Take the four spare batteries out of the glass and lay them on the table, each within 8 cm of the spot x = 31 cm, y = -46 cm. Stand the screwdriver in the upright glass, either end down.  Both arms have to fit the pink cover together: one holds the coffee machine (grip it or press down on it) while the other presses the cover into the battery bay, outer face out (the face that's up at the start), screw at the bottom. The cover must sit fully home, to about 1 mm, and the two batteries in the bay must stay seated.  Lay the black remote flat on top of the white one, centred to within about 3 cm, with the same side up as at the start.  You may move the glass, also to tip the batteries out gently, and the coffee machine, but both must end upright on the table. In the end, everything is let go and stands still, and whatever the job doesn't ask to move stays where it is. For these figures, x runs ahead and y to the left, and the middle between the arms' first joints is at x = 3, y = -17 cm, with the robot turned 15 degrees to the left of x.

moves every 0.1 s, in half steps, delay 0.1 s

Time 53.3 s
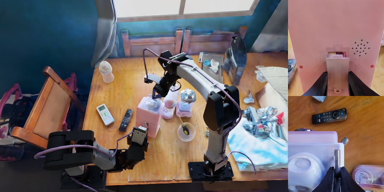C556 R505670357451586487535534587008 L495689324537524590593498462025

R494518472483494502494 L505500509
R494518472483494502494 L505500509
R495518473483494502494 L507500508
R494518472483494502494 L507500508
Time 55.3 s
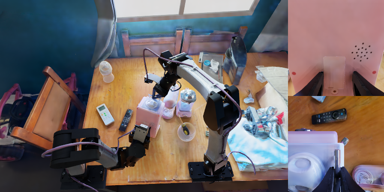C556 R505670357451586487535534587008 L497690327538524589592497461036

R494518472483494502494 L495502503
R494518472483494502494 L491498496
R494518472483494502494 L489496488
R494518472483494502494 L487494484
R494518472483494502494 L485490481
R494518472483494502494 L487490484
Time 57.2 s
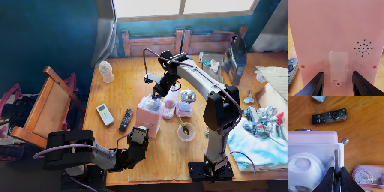C556 R505670357451586487535534587008 L495689325536524590593498464036

R494518472483494502494 L502500499500502500474
R494518472483494502493 L502500499500502500487
R494518472483494502494
R494518472483494502494
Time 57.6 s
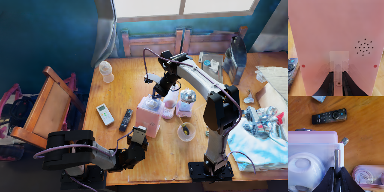C556 R505670357451586487535534587008 L495689325536525590593499464010

R494518472483494502494
R494518472483494502494 L505500504
R494518472485494501494 L508500510
R494518472485494501494 L510502515
R494518472483494502494 L513506520
R494518472482494501494 L513510523
R494518472483494502494 L517512523
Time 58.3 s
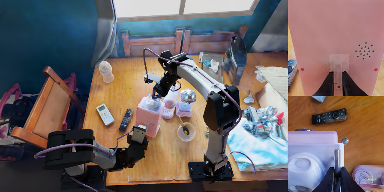C556 R505670357451586487535534587008 L495689326536524590593498463010

R494518472483494502494 L519506517
R494518472485494501494 L518500513
R494518472485494501494 L516500509
R494518472483494502494 L516500509
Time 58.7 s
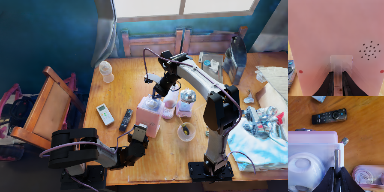C556 R505670357451586487535534587008 L495690328536525590593499463010

R494518472483494502494 L516500507
R494518472483494502494 L516500507
R494518472485494501494 L510494497
R494518472485494501494 L503490485
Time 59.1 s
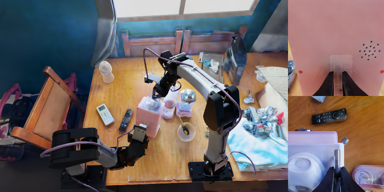C556 R505670357450586487535534587008 L495690328536525590593499463010

R494518472485494501493 L500488475501500497506
R494518472482494501494 L494486469501500497506
R493518470482494501494 L488490474500498500523
R494518472485494501493 L480498484499494503521
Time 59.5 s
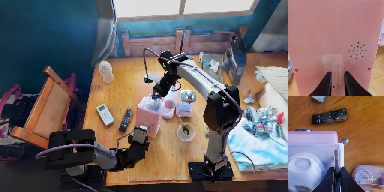C556 R505670357450586487535534587008 L497688324539523589592497460020

R494518472485494501493 L479504491500494504511
R494518472485494501494 L481508494501494506500
R494518472482494501494 L483508498501494506500
R494518472482494501494 L486506499500494504500
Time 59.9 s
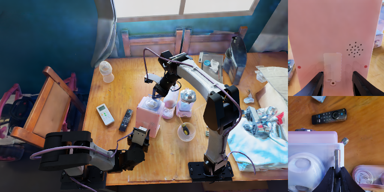C556 R505670357450586487535534587008 L496687323539523589592497461036

R494518472485494501494 L486508499500496504500
R494518472485494501494 L487506498
R494518472485494501494 L490504499
R494518472482494501494 L493502499
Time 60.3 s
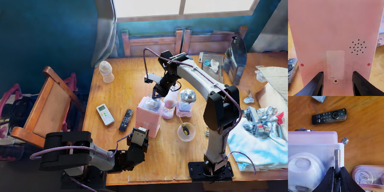C556 R505670357450586487535534587008 L495688323537524590593498462036

R494518472482494501494
R494518472485494501494
R494518472485494501493
R494518472485494501494
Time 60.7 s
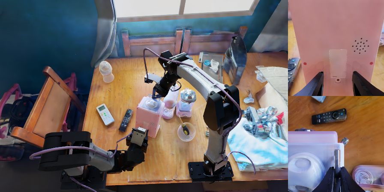C556 R505670357450586487535534587008 L494688323536524590593499463036

R494518472484494500494
R495508475487494501494 L494494481
R497498481489496501494 L486486462
R497488486491496500494 L474484441
R498478492496498500494 L466490434503498501500
R498468492499498498493 L460500444501494506500
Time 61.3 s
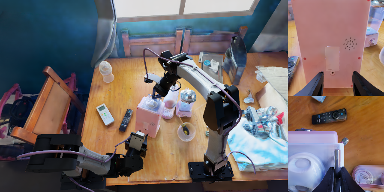C556 R505670358451586487536534587008 L494684315540523589591496460036

R498460492504500498494 L461504458500490509500
R495450478516500496494 L467504482500488509500
R490444465526500493494 L482498496501490506500
R487444452535502490494 L489500504502492504500
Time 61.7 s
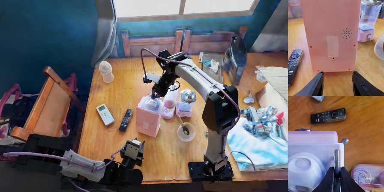C556 R505670358453587488536531588008 L490684308540524589591497460036

R487444448540502490494 L496498505502494504500
R491454459537504493494 L499494503
R494464472532506496494 L504494503
R495470491524508503494 L504494503
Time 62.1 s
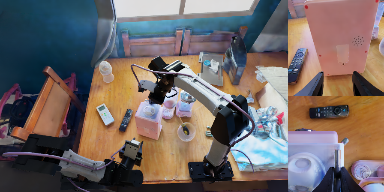C556 R502668348463593501534513593008 L488685308537525590593499462036

R498474501518508504494 L503496501
R500478509513506507494
R499482510511506508494
R501486513510504506494
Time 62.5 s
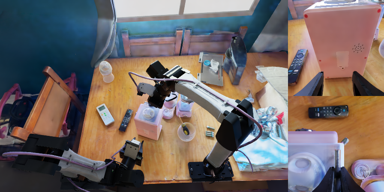C556 R501667345464593507535506593008 L488684308536524590593499463036

R498490513510504506494
R497494515509504504493
R497498515509504504494
R496502518507504505494
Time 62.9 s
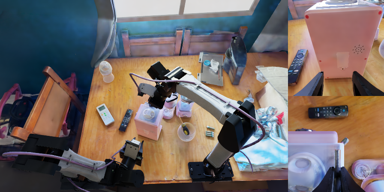C556 R502668345463593508535506593008 L488684308536524590593499463036

R496506518507504505493
R496506518506502503494
R494506517506502503494
R494506517505502502494
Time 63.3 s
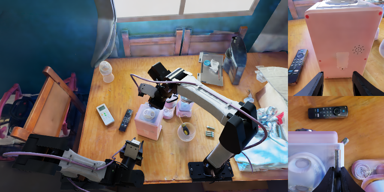C556 R502668345462592510536505593008 L488684308536524590593499463036

R495506516505502502494
R495506516
R497506515
R497506515
R497506515
R499502510505502502514 L483506519483500502500
R500498504505502502512 L465512535466502505500
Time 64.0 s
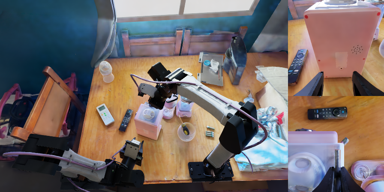C556 R502668345462592510536505593008 L488684308536524590593499463036

R501490506505502502524 L431532561436498517508
R502478504503502501514 L403558572414498531508
R506468503501502502517 L387588569396500548510
R509458504501502502510 L392602552384508555506
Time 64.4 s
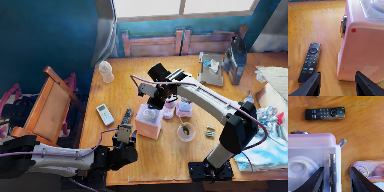C556 R502669346462592512537503593032 L479683320528542586596491473043

R518442499501500502505 L419598547374520549510
R526434490 L443588545370528537507
R553434476 L489574542378534523506
R574434460 L522560536391536510500
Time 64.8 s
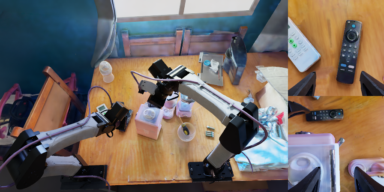C556 R503664346463592513538503593042 L460695342502589545599505487056

R576436451 L543544508414534506500
R568444449500494504500 L546532488432528505500
R543468458496494502500 L525514466454518503500
R525486470496494500500 L507506459469512501500
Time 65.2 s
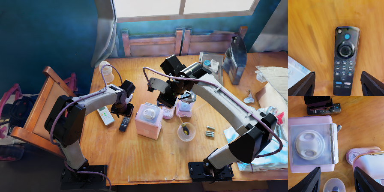C556 R513655343462591515539501592042 L466702352500600509596502474057

R512492480496494500500 L496502459478506498500
R507490484496494502500 L499500469485504497500
R506488485497494504500 L503500476489504497500
R507488487 L505500479489504497500
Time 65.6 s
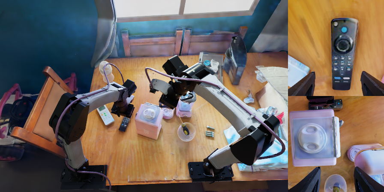C556 R514656341463592514539502592042 L466703349498600502596502471057

R506488490 L502500483492502498500
R503488494 L500500488
R502488495 L502500495
R499490498
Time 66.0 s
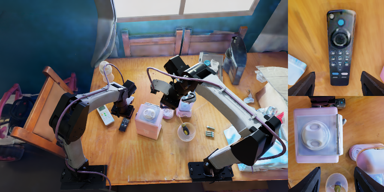C556 R515655340462592511537504593042 L466703347499600498595500470057

R498494501
R499496503
R497496504
R497496504
R499496503
R499496503
R499498503
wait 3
L504518503
L509538504
L509552504
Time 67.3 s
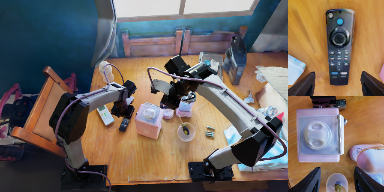C556 R515654339461591511536504593042 L467703347500600498595499470057

L506566499
L504556498
L505544502
L506534503
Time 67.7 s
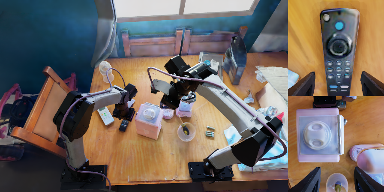C556 R515654339461591511536504593042 L467710347499600497595500470057

L505534502
L501528497
L500524496
L500518496
